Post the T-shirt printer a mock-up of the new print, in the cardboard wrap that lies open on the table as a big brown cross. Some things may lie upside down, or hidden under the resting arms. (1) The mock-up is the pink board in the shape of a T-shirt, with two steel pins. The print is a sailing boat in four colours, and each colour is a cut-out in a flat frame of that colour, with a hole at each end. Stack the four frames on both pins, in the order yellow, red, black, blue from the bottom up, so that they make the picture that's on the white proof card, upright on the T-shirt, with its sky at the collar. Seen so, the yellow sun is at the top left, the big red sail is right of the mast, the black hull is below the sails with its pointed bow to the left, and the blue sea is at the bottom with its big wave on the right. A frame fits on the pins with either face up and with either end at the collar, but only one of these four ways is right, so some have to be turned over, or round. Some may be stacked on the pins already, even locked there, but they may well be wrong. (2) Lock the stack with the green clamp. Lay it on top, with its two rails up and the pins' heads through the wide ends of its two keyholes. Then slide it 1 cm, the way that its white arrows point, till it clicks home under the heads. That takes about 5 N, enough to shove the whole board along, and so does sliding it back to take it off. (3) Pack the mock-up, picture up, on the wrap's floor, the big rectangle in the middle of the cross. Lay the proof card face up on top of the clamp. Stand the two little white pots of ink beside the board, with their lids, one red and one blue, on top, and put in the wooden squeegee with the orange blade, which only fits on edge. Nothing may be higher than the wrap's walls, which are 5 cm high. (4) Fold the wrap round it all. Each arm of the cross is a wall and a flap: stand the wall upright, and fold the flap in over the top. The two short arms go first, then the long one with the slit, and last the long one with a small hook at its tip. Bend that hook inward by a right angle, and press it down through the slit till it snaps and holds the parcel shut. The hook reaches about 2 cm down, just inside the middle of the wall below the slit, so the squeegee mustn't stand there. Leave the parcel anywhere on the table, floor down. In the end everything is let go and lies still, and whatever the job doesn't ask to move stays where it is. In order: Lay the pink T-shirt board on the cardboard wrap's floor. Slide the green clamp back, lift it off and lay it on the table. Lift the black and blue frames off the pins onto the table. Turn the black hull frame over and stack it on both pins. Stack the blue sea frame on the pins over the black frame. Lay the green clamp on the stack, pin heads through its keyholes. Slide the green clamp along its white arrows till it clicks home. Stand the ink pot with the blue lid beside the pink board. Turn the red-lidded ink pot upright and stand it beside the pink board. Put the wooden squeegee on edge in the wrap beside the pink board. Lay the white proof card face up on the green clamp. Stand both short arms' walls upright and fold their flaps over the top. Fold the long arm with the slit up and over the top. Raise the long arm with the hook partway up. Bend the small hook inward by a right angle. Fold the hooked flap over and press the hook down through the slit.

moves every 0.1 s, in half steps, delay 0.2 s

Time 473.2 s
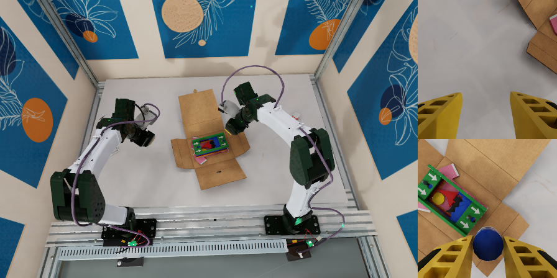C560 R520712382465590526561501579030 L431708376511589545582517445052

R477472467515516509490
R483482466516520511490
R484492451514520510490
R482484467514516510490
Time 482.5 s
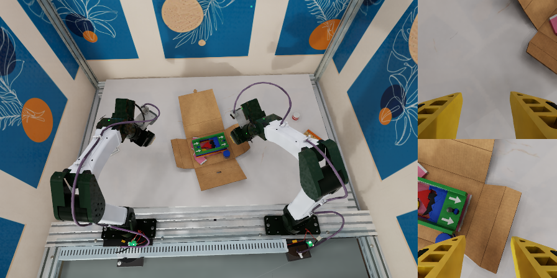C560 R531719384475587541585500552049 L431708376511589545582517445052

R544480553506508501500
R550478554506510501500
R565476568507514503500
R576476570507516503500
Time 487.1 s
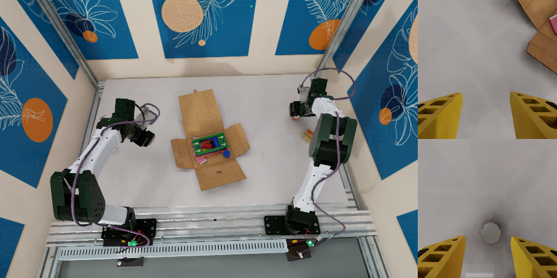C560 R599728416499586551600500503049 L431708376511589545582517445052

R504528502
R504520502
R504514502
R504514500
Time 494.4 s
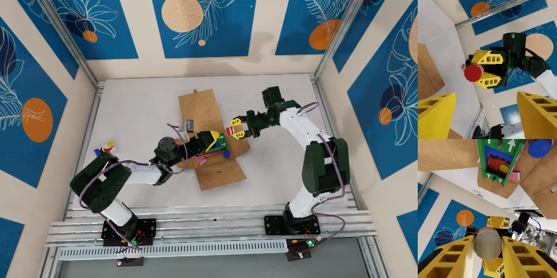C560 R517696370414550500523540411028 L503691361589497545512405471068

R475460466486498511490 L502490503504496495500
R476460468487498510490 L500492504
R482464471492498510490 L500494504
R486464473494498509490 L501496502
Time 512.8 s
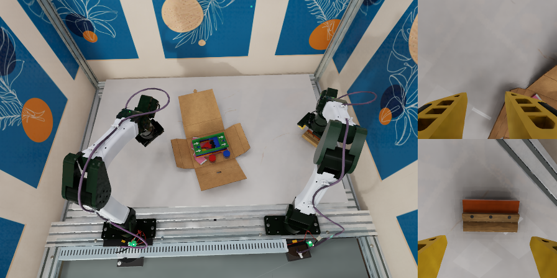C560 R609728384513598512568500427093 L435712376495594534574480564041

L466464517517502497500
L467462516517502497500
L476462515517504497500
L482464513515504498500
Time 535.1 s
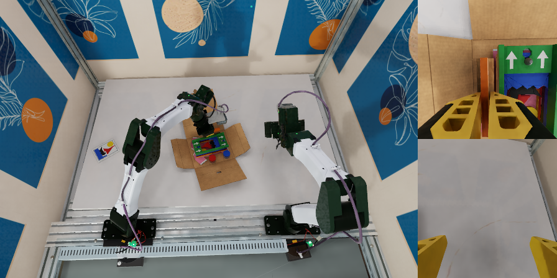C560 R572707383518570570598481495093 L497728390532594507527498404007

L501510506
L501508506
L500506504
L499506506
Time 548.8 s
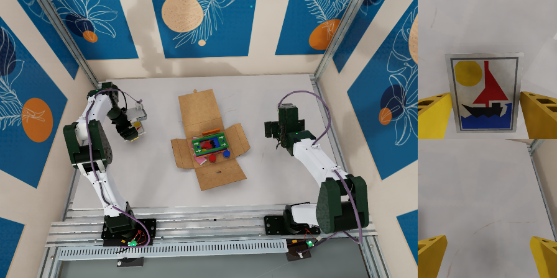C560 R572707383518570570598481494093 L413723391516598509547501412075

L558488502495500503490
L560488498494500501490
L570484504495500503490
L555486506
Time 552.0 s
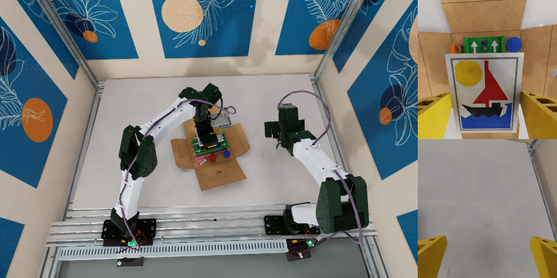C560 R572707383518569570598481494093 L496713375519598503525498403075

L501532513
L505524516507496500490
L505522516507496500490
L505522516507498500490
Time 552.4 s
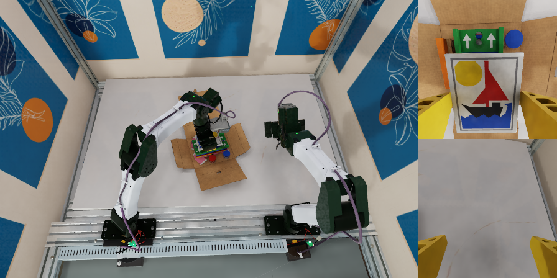C560 R572707383518569570598481494093 L495718374517598501526496403075

L503522517506498501490
L502522515
L502516515
L500514512
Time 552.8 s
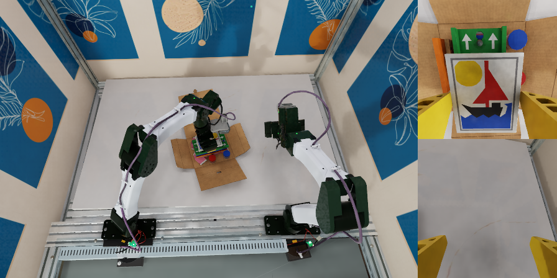C560 R572707383518569570598481494093 L496720374518598501526497403075

L498510513
L498510513
L497508511
L499508510
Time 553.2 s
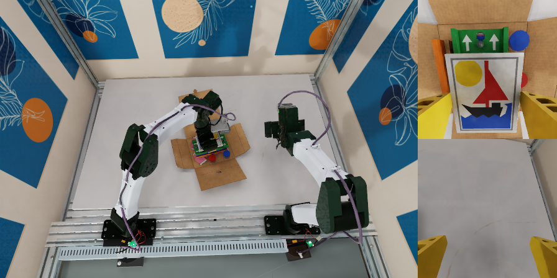C560 R572707383518569570598481494093 L496721374518598502526497403075

L499508510
L500506507
L499504503
L501500502
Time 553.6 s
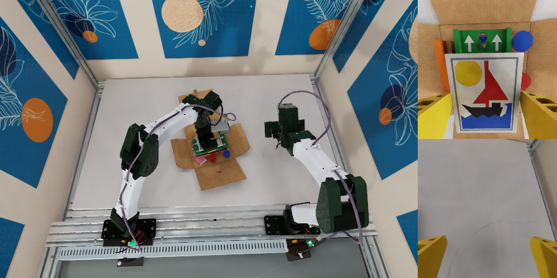C560 R572707383518569570598481494093 L496722375517598503526498404075

L500498500
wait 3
L498506501
L498512504499500498490
L498514504
L500516504
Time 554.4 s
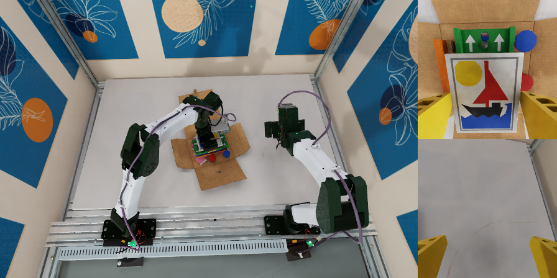C560 R572707383518569570598481494093 L496723376517599503527499404075

L500518504
L499522506
L500522504
L500520504
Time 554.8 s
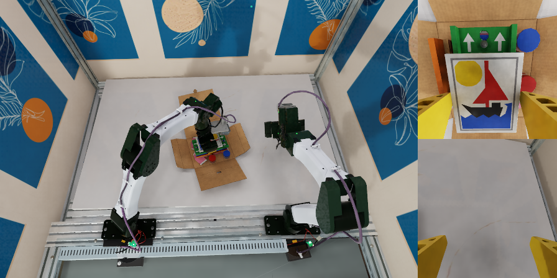C560 R572707383518569570598481494093 L496725375517599503527499404075

L499512506
L499506506
L498504504
L498504504
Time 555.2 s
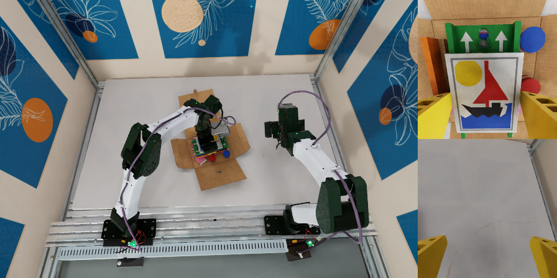C560 R572707383518569570598481494093 L496727376517598503527499404075

L498504504
L497504502
hold
hold
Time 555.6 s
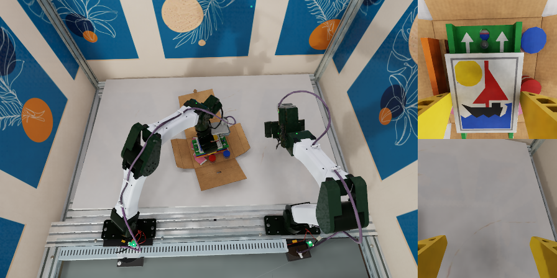C560 R572707383518569570598481494093 L496728376517598503527499404075

hold
hold
hold
R488506503487490506500 L502500499499502498517
R476514503476482510500 L502500499499502498517
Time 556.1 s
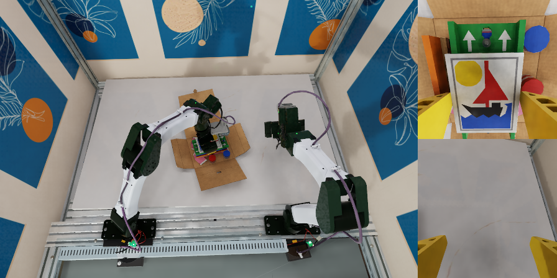C560 R572707383518569570598481494093 L496728376517598504527499404075

R463520504465474515500 L501476497499502498512
R458526497459470518500 L502450496
R455532488454468521500 L502426496
R452536483451466523500 L502406496
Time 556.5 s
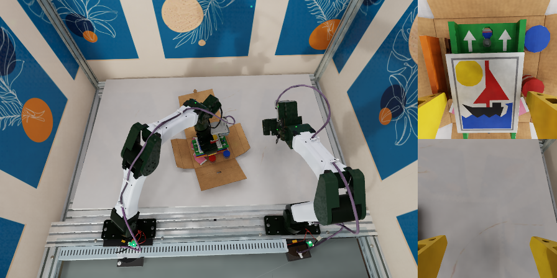C560 R568708387509577563599485504093 L496727376517598504527499404091

R450536479450468526500 L484414486494486494500
R448534476451468531500 L465426474486472490500
R447534472450470533500 L449438468482460485500
R449532471451470535500 L447430467481452481500
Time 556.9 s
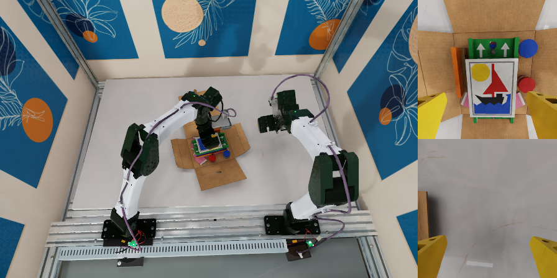C560 R563711388496587549598495517093 L497719378520598505528500404091

R448528469450472538500 L455424469484450477500
R447526467451474539500 L462428469486450473500
R446524465451476542479 L464440468484450474500
R445522464451478542479 L468446475485448472500
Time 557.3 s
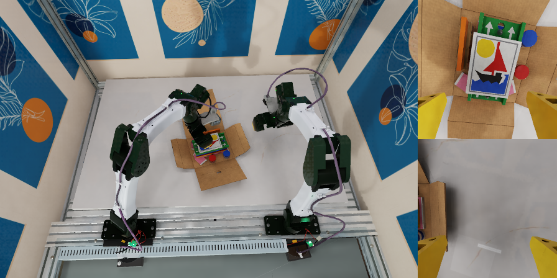C560 R556716390476593528595516528093 L487715376525597500550487414091

R444520462450482545471 L473448484488448470500
R442516463451484547482 L474452485490448469500
R443514460451488549473 L475452487490450469500
R444510462450490552481 L478454490492450468500
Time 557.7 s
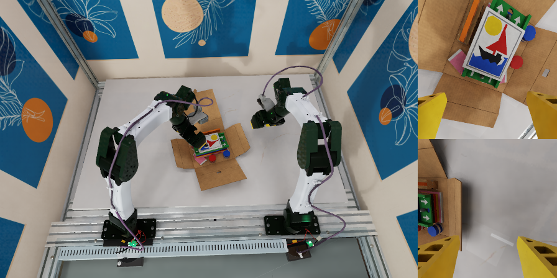C560 R549720391459591509588536532055 L478714371533594497568474432091

R445508464451494554491 L477458493492450468500
R443504465452496556500 L476462491492452468500
R456496464461498543500 L477464493492452468500
R471486464471500532500 L478468495492452468500
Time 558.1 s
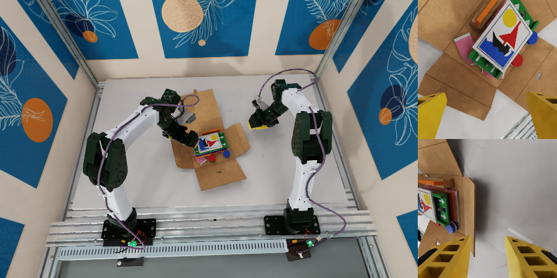C560 R543724391444583494579555528036 L472714369541591499579463450091

R482478467479500523500 L478472495492454468481
R488478472483502518500 L476474496492454468481
R490482473483502515500 L476478499492454468472
R491482475484502512500 L476482499493454466481
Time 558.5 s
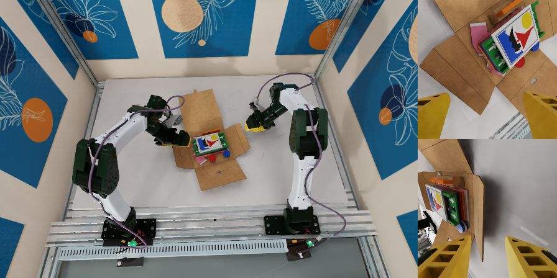C560 R540725390436576487572565524036 L464717367551586502584450478073

R492486476485500509500 L477486500493456466473
R495490480488500507500 L480486503494462468481
R496496486490500504500 L490480506499470472490
R498502489492500503500 L496478509503476475500
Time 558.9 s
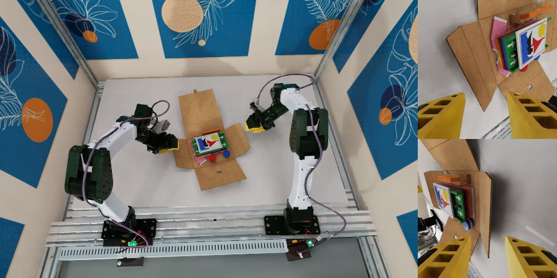C560 R539723388432572484569570521036 L457721364559580507580440503037

R501504494 L500476507505482478500
R501504497 L501476509505484481500
L501476509507486484500
L501476509507488484500
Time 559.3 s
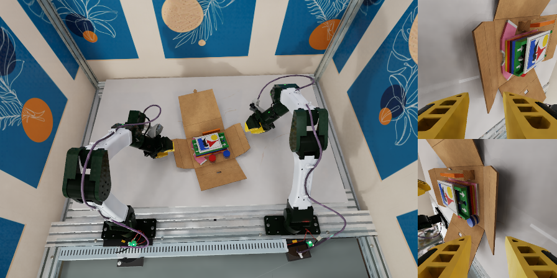C560 R539723386431570482568571518036 L455724364564576511575435514036

L500476507506490487500
L498476508506490487500
L501474509506492487500
L504474507507494489500
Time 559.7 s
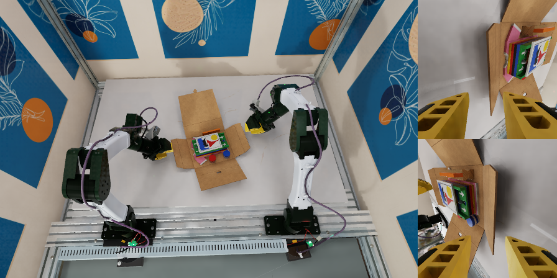C560 R539723386431570482568571518036 L453726364566574514572433519036

L509470506508496490500
L509470506506498491500
L509470506507498493500
L509470506507498493500
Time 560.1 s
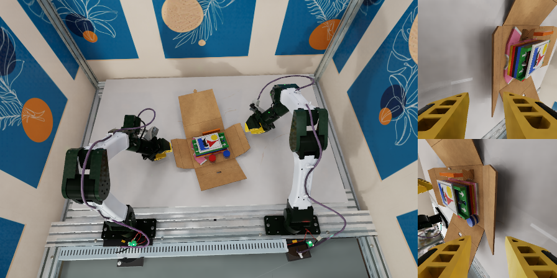C560 R539723386431570482568571518036 L453727364567573515570432520036

L506472506509498495500
L505478504505500497500
L503490501
hold
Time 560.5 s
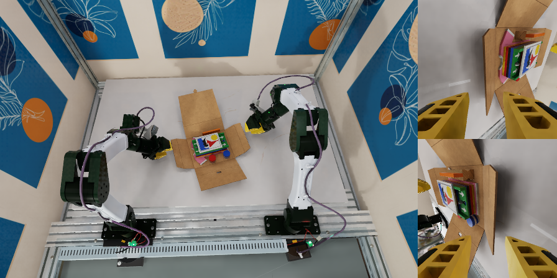C560 R539723386431570482568571518036 L453723365569570518568429519036

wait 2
R496520500 L508520497
R493540500502496499500 L513540494
R483550496 L521550499
R477556489 L526554500
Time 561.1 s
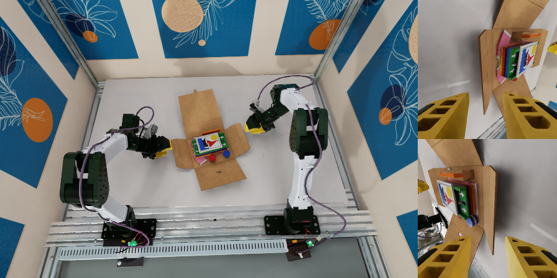C560 R539723387431570483568571519036 L454723365569570519567428519036

R457542480 L543538513498500501500
R436524476 L557522519
R430492478 L558496521
R436460481 L550476523500494504500
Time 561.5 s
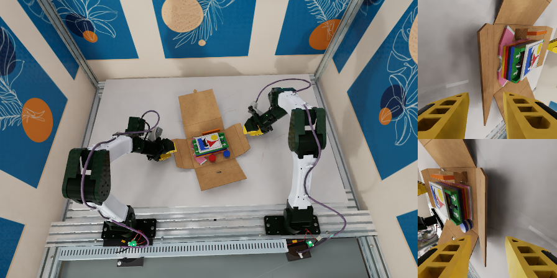C560 R535729386432571482568571520036 L460727364571569516566427518036

R444442485 L546474533503492505500
R450436488504506502500 L547480534505494504500
R450440488504504502500 L545488531506494506500
R460452489 L532496529506494506500
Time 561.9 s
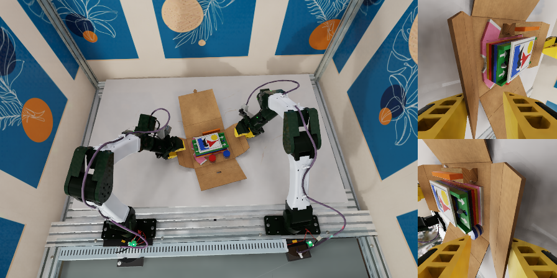C560 R527727383433571480569570519036 L469724365571569515566428519036

R463462490 L527504528505494504500
R463466490505502504500 L522512529505496504500
R460466489505502504500 L523516530507498503500
R459466490508500505500 L522516529508498505500
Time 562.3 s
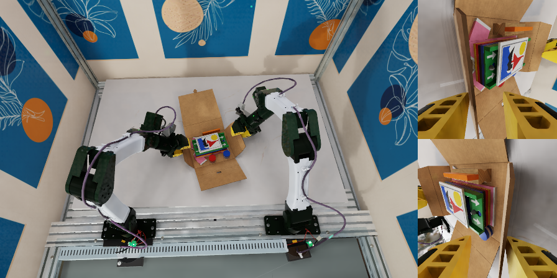C560 R524724382433572480569570517036 L473723366570569516566428521036

R462470488508500505500 L522514529508498505500
R465472489506500506500 L522512529508498505500
R465474489505500504500 L522512529509498504500
R468474489505500504500 L520512528509498504500
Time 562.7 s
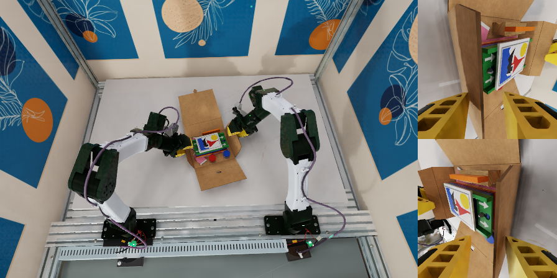C560 R520723382433572480570570518036 L475724367570570515566428521036

R472476489506500506500 L514510527510498505500
R478476490506500506500 L510510524510498505500
R480476491506500506500 L508508524510498505500
R480476491506500506500 L508508524508498505500
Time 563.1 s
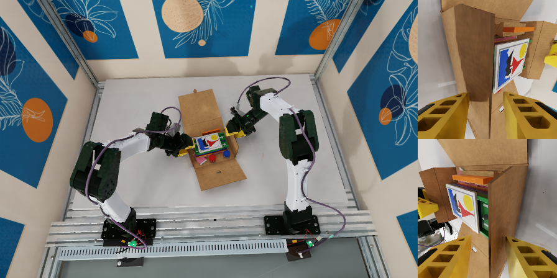C560 R518723381433572480570570517036 L476725367570569515566428521036

R480476491506500506500 L508508524509498504500
R483476492506500506500 L506506522508498505500
R490482495 L503502517507498503500
R496492498 L502500511
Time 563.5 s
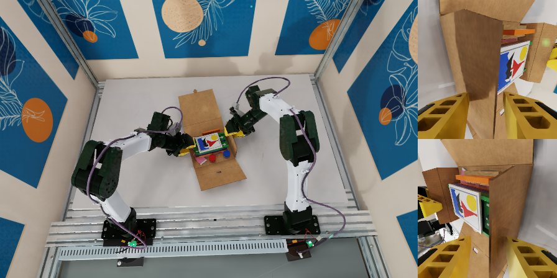C560 R517721381433572482569570519036 L477726369569570517567429520036

L500498507
R500504500 L500498504
R502504499
R502504499
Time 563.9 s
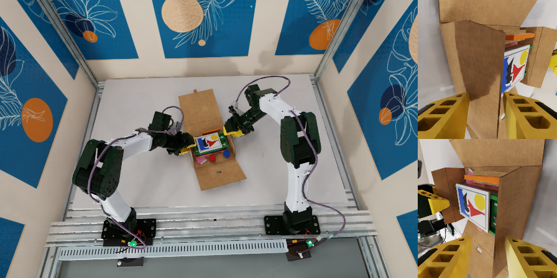C560 R516719381432571483568570520036 L477726370568571518568429520036

R502504499
R500504500
R500504500
R500504500
R500504500
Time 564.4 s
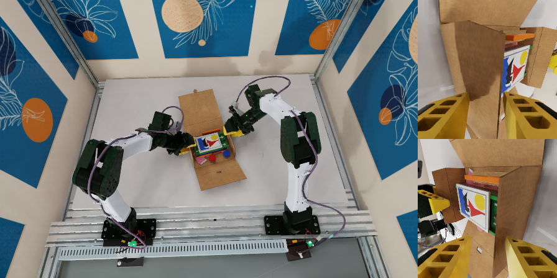C560 R516719381432571483568571519036 L477726370568571518568429520036

R500504500
R488502496498500497500
R476498491
R468500489500498493500
R459502488502498492500
R462504488504496491500
R469506491505496492500
R482510494505498492500
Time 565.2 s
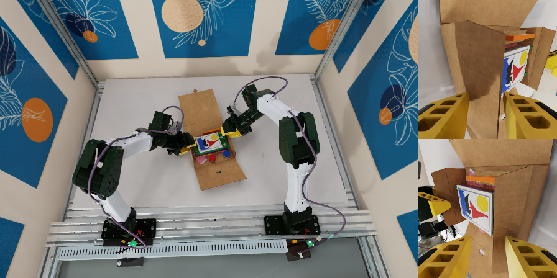C560 R512720380433572482569570518036 L477726370568571518568429520036

R493516500505500492500
R504520502505502492500 L486486497
R508520505504500491500 L474474495
R510520505505500490500 L469468491
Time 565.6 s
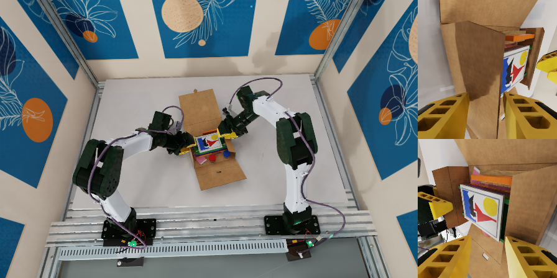C560 R509720379432571482569570518036 L477726370568571519568429520036

R513522506505500490500 L472460485
R516526507504500488500 L478462471494502501500
R518528506503500489500 L483470466491504501500
R518526506504500488500 L492482465489504502500
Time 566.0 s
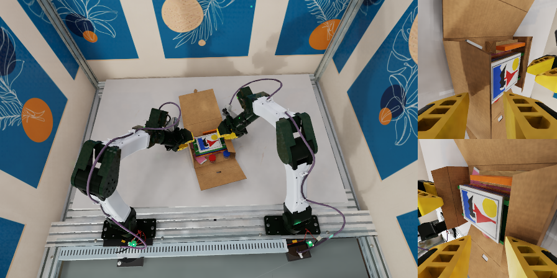C560 R509721379432571482568571519036 L476721374569569523567428517036

R518526506503500489500 L497494464488504503500
R518524506503500489500 L502498466488504503500
R518524506504500488500 L504498469488504503500
R516524507504500488500 L508502467488504503500
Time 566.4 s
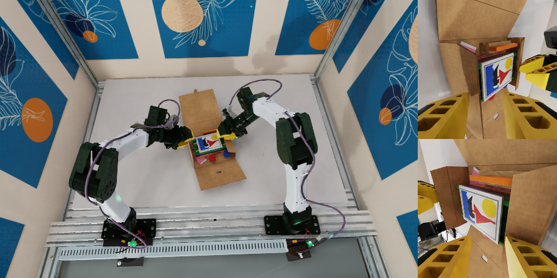C560 R509721379432571482568571519036 L476719374569568523566427517036

R518524506504500488500 L505506466486502504500
R516522507504500488500 L503506467488502503500
R515520505503500489500 L503506467488502503500
R512518504503500489500 L501506467488502503500
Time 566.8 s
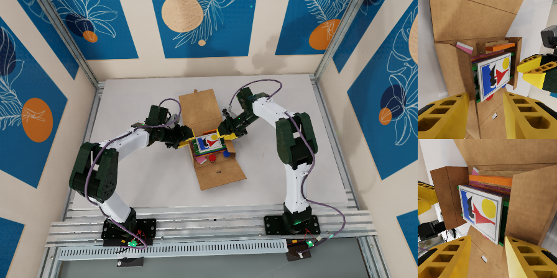C560 R509722379432571482568570519036 L477718374569568523567427516036

R509514504502500492500 L500506469488502503500
R506512501 L497506469488502503500
R503510501 L497506472488502503500
R503508501 L494504475489502502500
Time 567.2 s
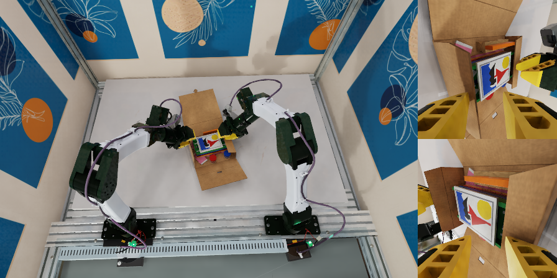C560 R510723379434573483570568520036 L478718373569569522567427516036

R504508500 L492502484494500501500
R504508500 L494498490
R503508501 L496498493
R503508501 L497502495
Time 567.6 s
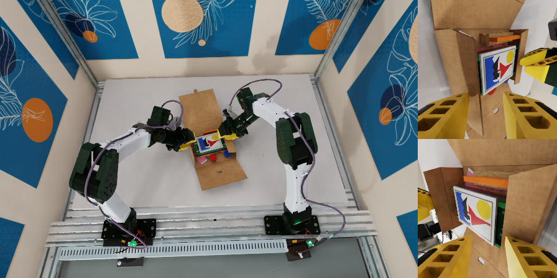C560 R510723379434573483570568520036 L478718371568570519568429519036

R503508501 L496506498
R503508501 L496508498
R503506501 L498508497
R503506501 L498506497
R502506499
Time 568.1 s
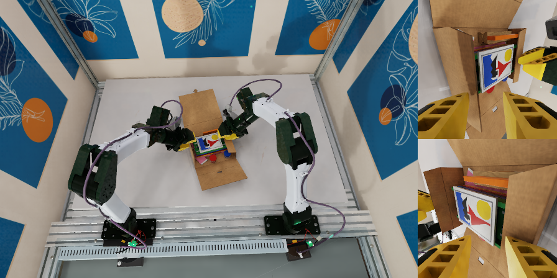C560 R510723379434573483570568520036 L478718370569570519568429519036

R503506501
R503506501
R503506501 L513500506498500501500
R502506499 L527500509499500503500
R502506499 L533502512499500506500
R503506501 L537502517500500507500
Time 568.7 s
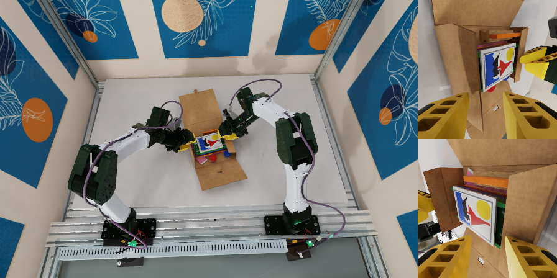C560 R510723379434573483570568520036 L478718370569570518568429519036

R503506501 L528510523499498510500
R503506501 L526512524501498509500
R502506499 L523516521503498508500
R502506499 L517518520503498505500
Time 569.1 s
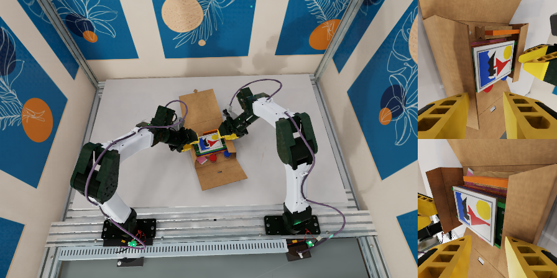C560 R510723379434573483571568520036 L481718370567572517569431520036

R502506499 L510522520
R502506499 L505526520
R502506499 L505528520
R502506499 L503532520
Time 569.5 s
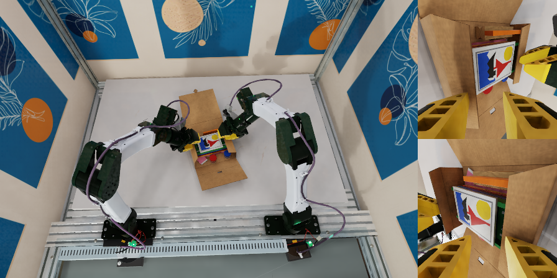C560 R510723379434573483571568520036 L482719370566573517570432521036

R503506501 L499536517
R503506501 L499536517
R503506501 L500534514
R502506499 L500532512
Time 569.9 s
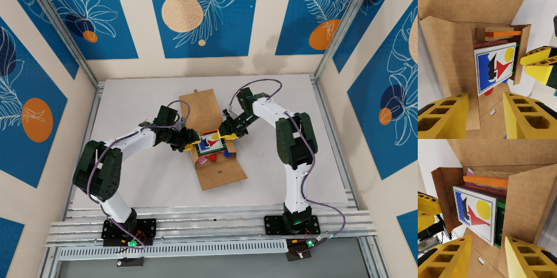C560 R510723379434573483571568520036 L482720370566573517570431521036

R502506499 L500530512
R502506499 L500530512
R503506501 L500530512
R503506501 L499528510
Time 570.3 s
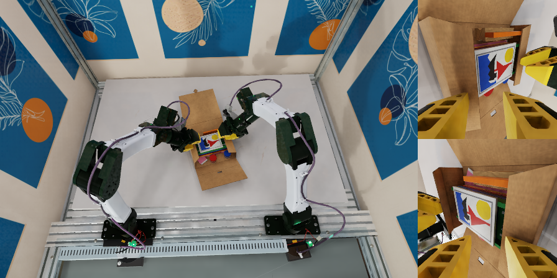C560 R510723379434573483571568520036 L482720371567573517570431521036

R502506499 L497520507
R502506499 L495514503
R503506501 L494510501
R503506501 L494508499
